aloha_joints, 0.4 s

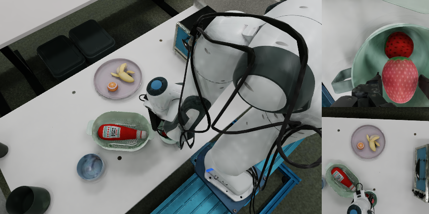R joints 1 -5 11 -174 -21 160 -31, 249 35 67, -8 -16 -98, 90 -44 0, 49. Camera 7 318 1008, 35 -29 -89, -64 -77 0
[0.013, -0.086, 0.193, -3.029, -0.367, 2.792, -0.542, 0.58]

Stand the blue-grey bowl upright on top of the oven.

[0.009, -0.070, 0.193, -3.020, -0.383, 2.797, -0.529, 0.68]
